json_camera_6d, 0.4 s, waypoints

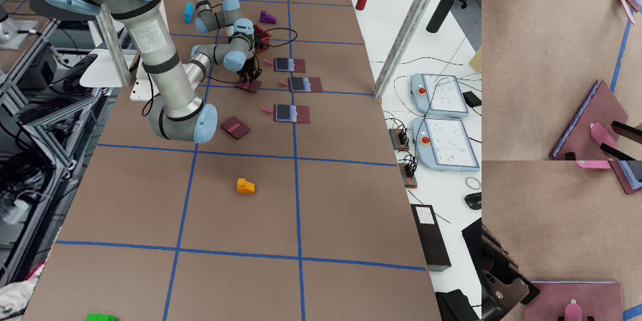R 35 -375 1461, 8 42 90, 90 36 -25, 25. L 4 -411 1500, 16 94 31, 23 27 -93, 0. Camera 1001, 1 -59 -81
{"right": {"position": [0.035, -0.375, 1.461], "rotation": [0.427, -0.835, 0.348, 0.901, 0.357, -0.249], "gripper": 0.025}, "left": {"position": [0.004, -0.411, 1.500], "rotation": [0.960, -0.219, 0.174, 0.231, 0.273, -0.934], "gripper": 0.000}}

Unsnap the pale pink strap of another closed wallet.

{"right": {"position": [0.035, -0.372, 1.471], "rotation": [0.425, -0.835, 0.349, 0.901, 0.355, -0.248], "gripper": 0.025}, "left": {"position": [0.004, -0.411, 1.500], "rotation": [0.960, -0.218, 0.174, 0.231, 0.273, -0.934], "gripper": 0.000}}
